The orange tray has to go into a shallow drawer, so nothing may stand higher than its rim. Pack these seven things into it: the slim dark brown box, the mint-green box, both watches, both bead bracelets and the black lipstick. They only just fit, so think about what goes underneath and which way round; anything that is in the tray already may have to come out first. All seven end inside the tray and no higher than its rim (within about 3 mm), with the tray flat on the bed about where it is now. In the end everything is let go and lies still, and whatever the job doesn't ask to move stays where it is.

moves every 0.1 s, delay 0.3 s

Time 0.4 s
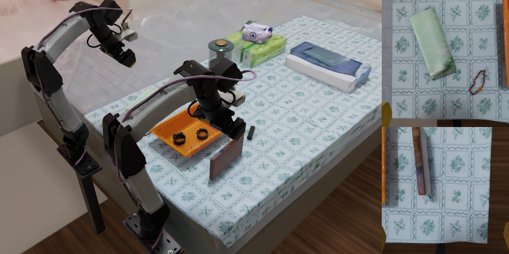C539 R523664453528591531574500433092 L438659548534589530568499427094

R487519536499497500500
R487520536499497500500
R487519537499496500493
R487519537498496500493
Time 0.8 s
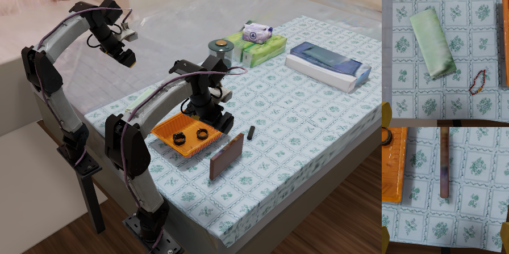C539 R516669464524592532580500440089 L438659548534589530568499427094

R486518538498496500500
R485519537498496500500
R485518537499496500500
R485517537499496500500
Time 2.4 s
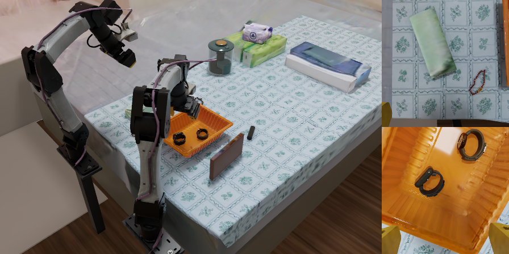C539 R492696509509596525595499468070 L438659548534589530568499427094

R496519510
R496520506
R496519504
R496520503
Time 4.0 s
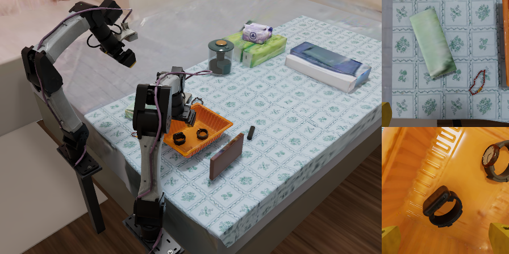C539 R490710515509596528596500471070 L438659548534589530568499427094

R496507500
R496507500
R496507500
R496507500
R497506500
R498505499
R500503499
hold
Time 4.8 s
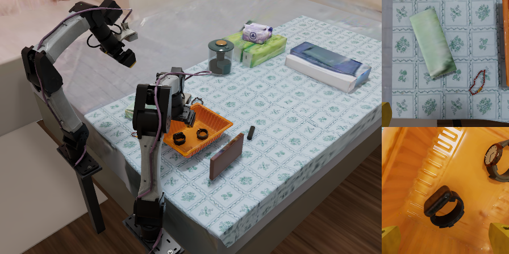C539 R489711515508596527596500471070 L438659548534589530568499427094

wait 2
R500510499502500508500
R500519498505500516500
R500516498505500514500
R503512502505500510500
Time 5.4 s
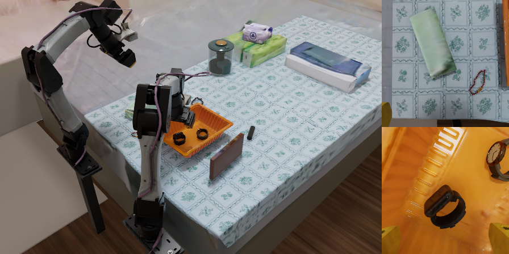C539 R488712515507596527596501471070 L438659548534589530568499427094

R501507509506499506500
R500509509506498505500
R500512506504498504500
R501508504502498502500
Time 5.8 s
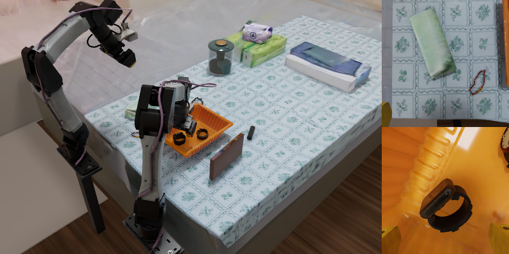C539 R488718513496596529594513469070 L438659548534589530568499427094

R503506504
R504505504
R504507504
R503509502
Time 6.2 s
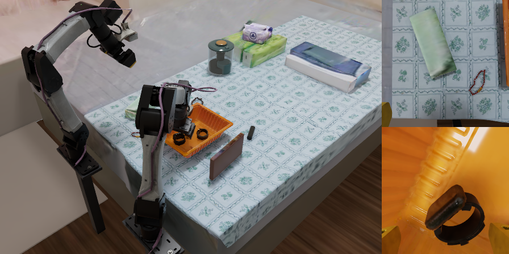C539 R487722514492595530594517471070 L438659548534589530568499427094

R503509502
R503506502
R503502502
R503500501
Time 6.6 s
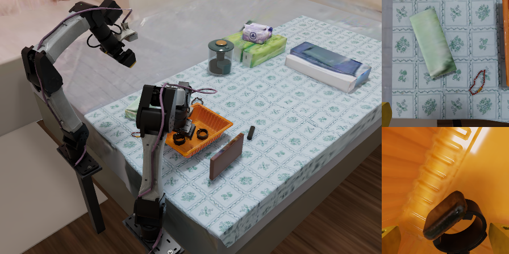C539 R487724515492595530594517471070 L438659548534589530568499427094

R503500500
R503500500
R503500500
R503500500
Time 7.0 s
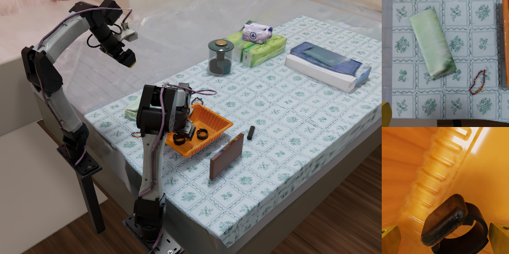C539 R487725515493595531594517471070 L438659548534589530568499427094

R503500500
R503500500
R503500500
R503500500
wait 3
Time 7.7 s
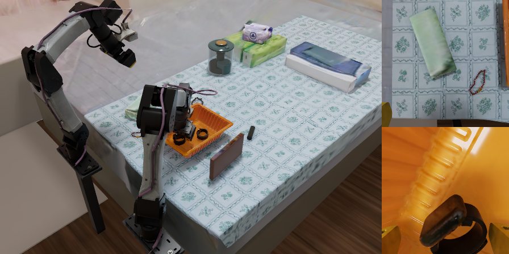C539 R488725515492595531594517472070 L438659548534589530568499427094

hold
R500499500501500500460
R500499500501500500460
R500500500500501500460
R500500500500500500460
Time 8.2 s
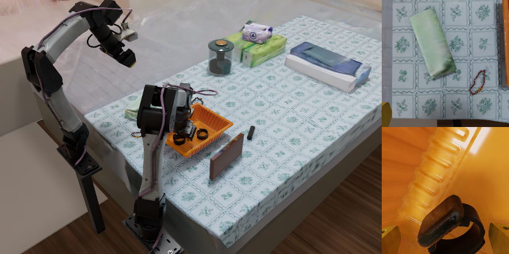C539 R488725515492595531594517472051 L438659548534589530568499427094

R500500499500500500460
R500499499500501500460
R500499500
hold
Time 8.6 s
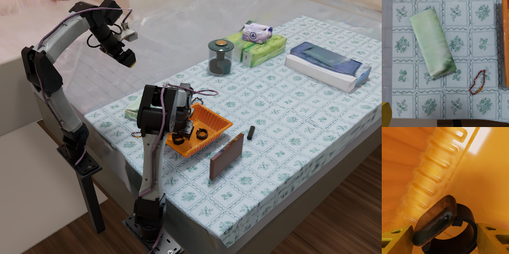C539 R488725515492595531594517472049 L438659548534589530568499427094

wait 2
R500487500502501500490
R500474500503500500490
R500459500505500499490 L512508496500504500500
R500445500507500499490 L525515492500507501500
R501433503510501498490 L535522489500510501500
R502432499510501498490 L538524489500510501494
R502437491508502499490 L538524492500509501494
R502444483506503499490 L538524493500509500500
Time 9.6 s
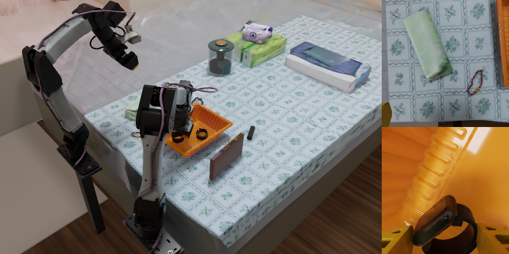C539 R488717515492594533595518472048 L444662545535590527562500421094

R503460471503504500490 L538523493500509500500
R503472462502506500490 L538524493500509500500
R504485454500507501490 L539523492501509500500
R503495451498508501490 L539524492501509500493
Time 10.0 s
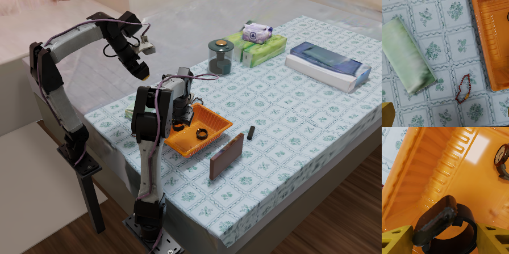C539 R489703512494592539594518472048 L456670541537591521551500414089

R504497453498508501490 L539524491500510500493
R504498454499508501490 L539524491500510500500
R505497454499508500490 L539525490500510501500
R505497454499507500490 L539525489500511501500
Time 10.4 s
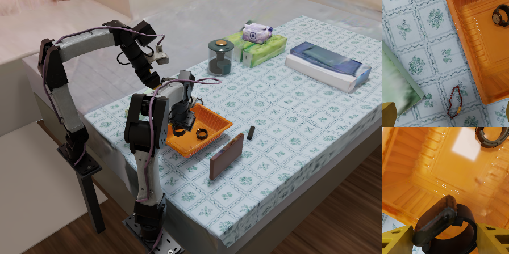C539 R490702497495593537592519465048 L468677537538591517541500409083

R505498455499507500490 L539524489501511501500
R505501454498507500490 L539522490501512500493
R503503453498507500490 L541519490501512499493
R502504454498506500490 L542516491501512498500
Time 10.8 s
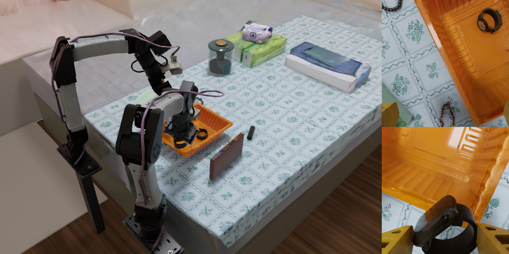C539 R492703483497593535589519458048 L479686533537592512530500405083

R501510462498504500490 L543516489501513498500
R501516470499503500490 L543517487500514498500
R500521477 L543518486500514498500
R500523487 L542519486499514498493
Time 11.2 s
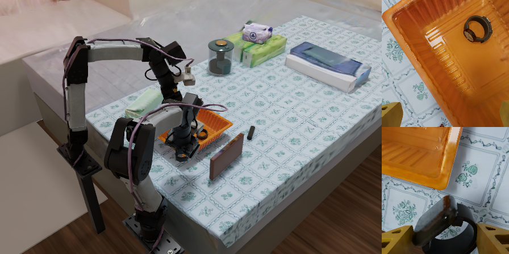C539 R494706469500594533584518449048 L491694530536593508519501402076

R501521498503499498490 L541519485499513499493
R502518505504499497490 L538517486499513499500
R503512508505499497490 L529513488499510499500
R503509508504499498490 L519514491498508499500
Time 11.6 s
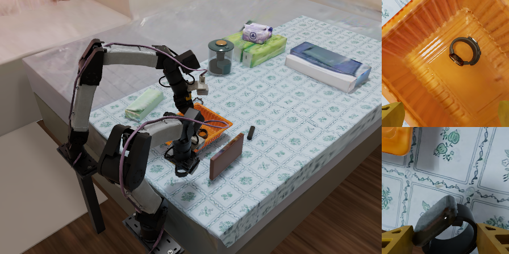C539 R493716461498596528583517447048 L503701526536593504507502400070

R503507507504499498490 L512515493498505499500
R502507505503499498490 L511517494498504499500
R501506504503499498490 L510517494498504499500
R501504504503499499490 L507518493498504500500
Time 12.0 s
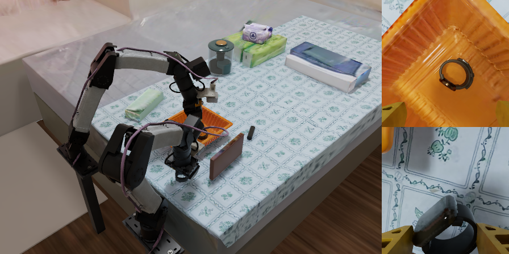C539 R493720462499595530583517447048 L510706524536593501499502400070

R501503504503499499490 L505518493498504501500
R501501503 L502516493498503501500
R501503502 L501514493498503501500
R501504502 L500511493498502501500
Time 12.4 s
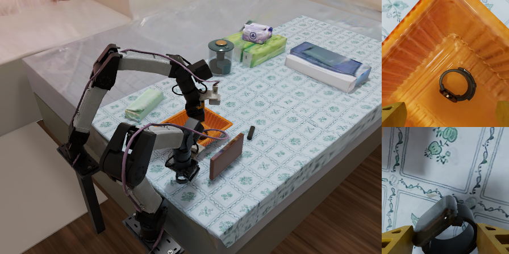C539 R493723462499595531583517447048 L512708524538593501498502400070

R500507502 L500509494498502501500
R500505502 L500509494497502501500
R501502503 L499509494497502502500
R501499504 L499509494497502502500
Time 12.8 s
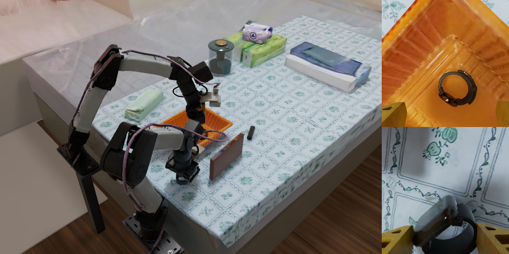C539 R493725462499595531583518447048 L513710524538592501497503400070

R501499503 L498509494498502502500
R501499503 L498509494498502502500
R501499504 L498509494497502502500
R501499503 L498509494497502502500
R501499503 L498509494498502502500
R501499503 L498509494498502502500
R501499504 L498509495498502502500
R501499504 L498509495498502502500
R501499503 L498509495498502502500
R501499503 L498509495497502502500
R501499503 L498509495497502502500
R501499503 L498509495498501502500
R501499503 L498508495498501502500
R501499503 L498508496
